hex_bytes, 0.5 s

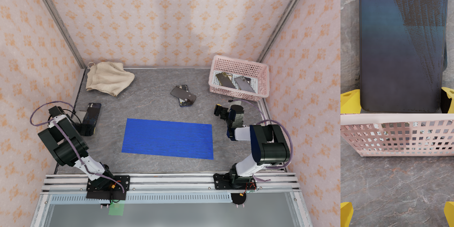R 337 885 556, 10 46 88, 98 10 -16, 93. L -457 928 436, 4 93 36, 99 0 -12, 75. Camera 945, 1 86 50, 100 -2 0

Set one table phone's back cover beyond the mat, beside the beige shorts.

800800800800800800000A1796E5DA82A8847CA65D
